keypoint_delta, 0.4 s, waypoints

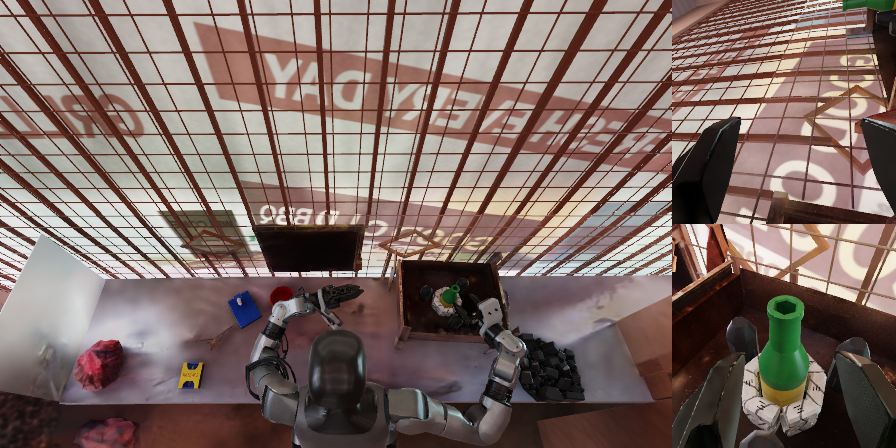R 343 964 358, -43 31 85, 90 2 44, 49. L 47 932 381, 95 -23 18, 19 95 24, 69. Camera 1191, -1 84 54, 100 2 0

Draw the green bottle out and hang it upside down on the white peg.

R482509532496503497504502501 L500500500501504501499496499
